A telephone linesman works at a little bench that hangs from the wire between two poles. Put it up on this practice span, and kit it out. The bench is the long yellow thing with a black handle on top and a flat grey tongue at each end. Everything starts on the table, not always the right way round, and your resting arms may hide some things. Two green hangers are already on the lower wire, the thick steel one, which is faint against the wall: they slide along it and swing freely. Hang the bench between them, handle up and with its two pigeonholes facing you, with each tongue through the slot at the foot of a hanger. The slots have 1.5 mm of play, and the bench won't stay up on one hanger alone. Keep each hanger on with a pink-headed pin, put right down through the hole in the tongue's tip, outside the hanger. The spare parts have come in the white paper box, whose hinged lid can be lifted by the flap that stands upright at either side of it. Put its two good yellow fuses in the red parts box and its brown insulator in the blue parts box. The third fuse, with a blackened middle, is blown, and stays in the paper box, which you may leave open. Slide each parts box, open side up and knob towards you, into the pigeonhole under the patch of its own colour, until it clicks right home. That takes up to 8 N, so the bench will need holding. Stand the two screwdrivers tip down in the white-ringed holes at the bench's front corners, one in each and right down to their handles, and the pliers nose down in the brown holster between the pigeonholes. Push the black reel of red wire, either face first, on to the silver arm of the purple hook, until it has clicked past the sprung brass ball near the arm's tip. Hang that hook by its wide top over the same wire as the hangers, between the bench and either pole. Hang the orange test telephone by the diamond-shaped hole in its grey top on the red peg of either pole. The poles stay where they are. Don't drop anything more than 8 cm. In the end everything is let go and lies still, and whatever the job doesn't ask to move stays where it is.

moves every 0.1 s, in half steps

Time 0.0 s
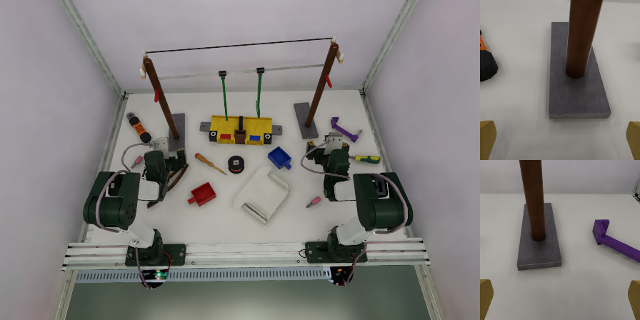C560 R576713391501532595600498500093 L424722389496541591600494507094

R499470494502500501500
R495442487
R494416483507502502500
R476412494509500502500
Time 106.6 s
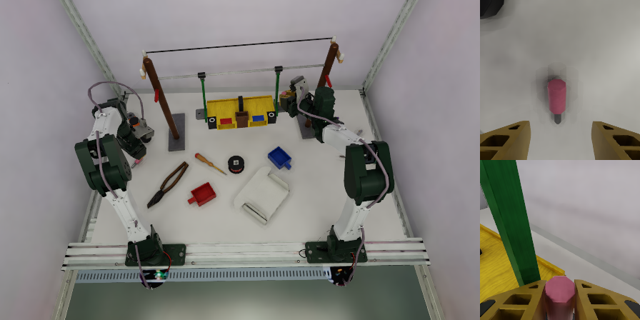C560 R534682424433523571573500568016 L395723386500600498581498442043

R502514500
R500520500
R500522502
R500520502
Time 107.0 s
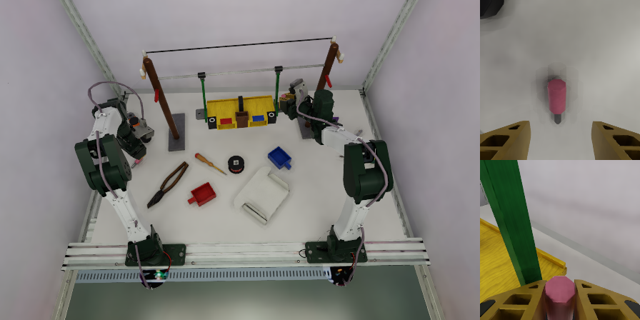C560 R534686423433523571573501568016 L395723386500600498581498442043

R502518501
R500516500
R500508500
R500506502
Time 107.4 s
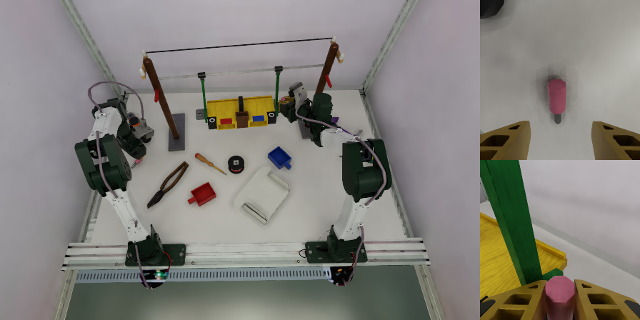C560 R534689423433524571573501568016 L395723386500600498581498442043

R500506502
R500510502
R500514500
R500508500
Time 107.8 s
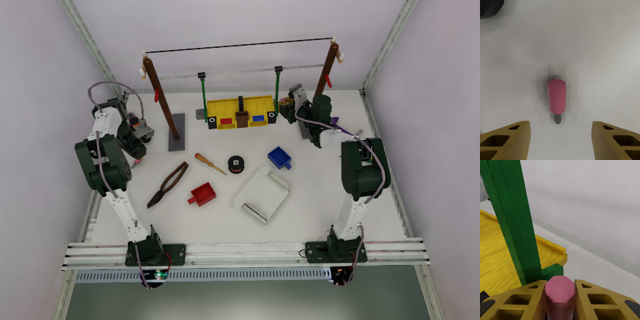C560 R534691423433523571573501568016 L395723386500600498581498442043

hold
hold
hold
R500502500500500500515 L497522503
R500502500500500500515 L496542507499502502500
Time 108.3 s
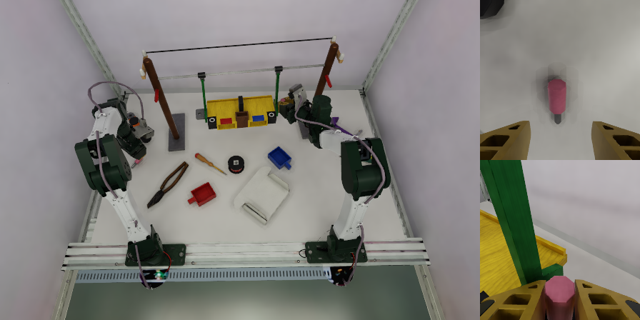C560 R534691424433522571573500568023 L395723386500600498581499442043

R516484483504500499513 L498556507
R529470468508498498500 L499566502
R533456459510496498500 L499560496
R536442456512496497500 L500554500
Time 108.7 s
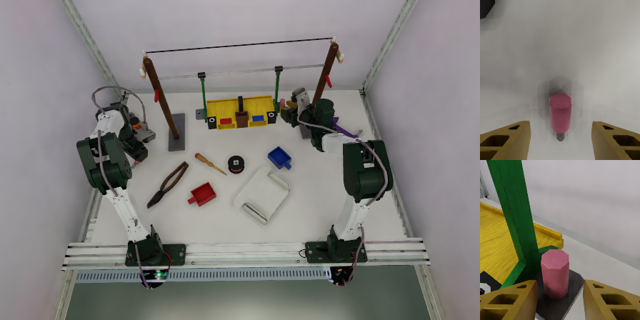C560 R538692421435523572575501567030 L394730387500600498581499442043

R530444455510494498500 L500550500
R519458454506490499500 L500550500
R510470460502490500500 L501546498
R508482465500490498500 L500536498
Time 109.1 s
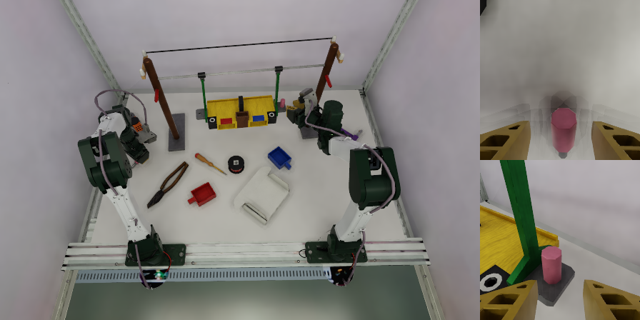C560 R542689417435521573575500566030 L394733387500600499581500442043

R506486467500492498500 L501528496
R506488467500492498500 L500524494
R507486469500492498500 L502524491
R507484471500492498500 L502522491
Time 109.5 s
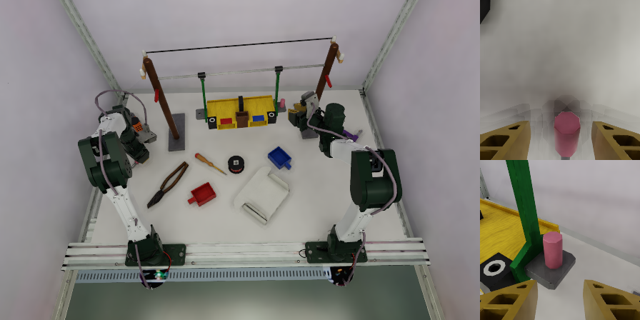C560 R544691415436523573575501566030 L394734388499600499581500442043

R507482471501494498500 L502522491
R503482472501492498500 L502522491
R500480475501492498500 L502522491
R497476482503492497500 L502522491
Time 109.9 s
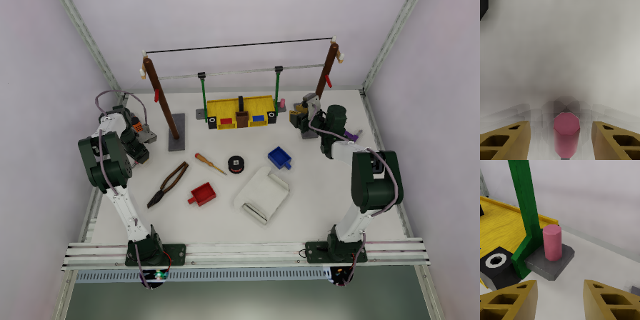C560 R545691413436523573575502566030 L394734388499600499581500442043

R497476482503492497500 L502520491
R497476482501492498500 L503514495
R497476482502492500500 L501506498
R497476482502492500500
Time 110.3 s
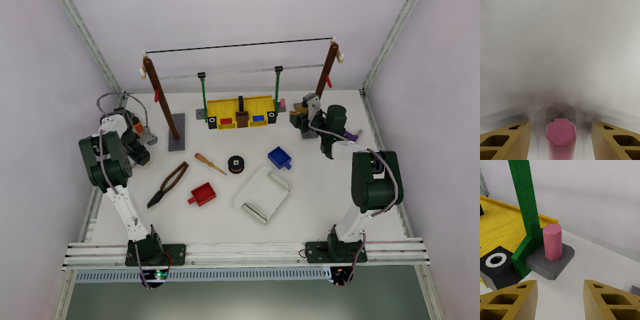C560 R545692413436524573575502566030 L394736387500600497581499442043

R497476482504492499500
R497476482504492499500
R497476482504492499500
R497474482504492499500
R497474482504492499500
R496474484504492499500
R496474484504492499500
R498474484504492499500
R498474484504492499500
R496474484504492499500
R496474484504492499500
R496474484504492499500
R496474483504492499500
R496474484504492499500
R496474484504492499500
R496474484504492499500
R496474484504492499500
R496474484504492499500
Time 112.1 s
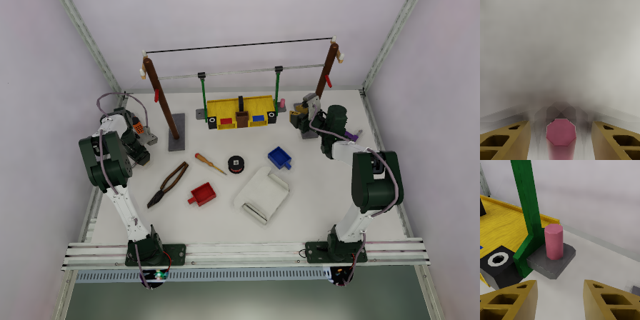C560 R545691413435523572575502567030 L394736387500600497581499442043

R496476484503494497500
R498486490
R499496494
R500504498
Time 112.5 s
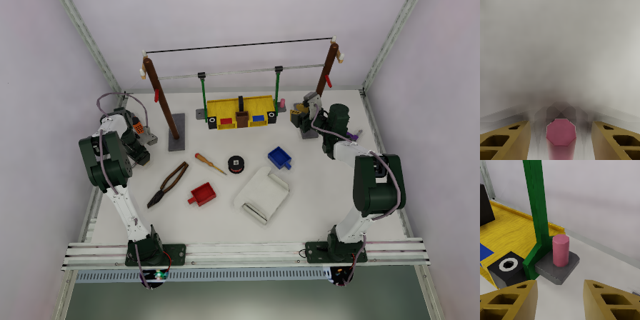C560 R544688411434522572573500568030 L394736387500600497581499442043

R500504498
hold
hold
hold
L500502500500500500460
